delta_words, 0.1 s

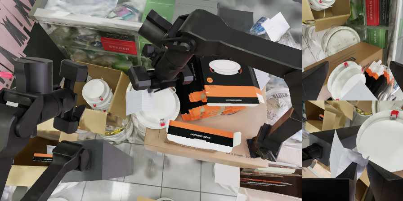R -6 507 228, -41 90 -18, 84 44 32, 11. L -199 490 214, 22 79 57, 29 -61 74, 86. Camera 684, -2 93 36, 100 2 0

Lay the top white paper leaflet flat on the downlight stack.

R right 8 down 10 away 4 tipright 1 close 11 L right 0 open 1
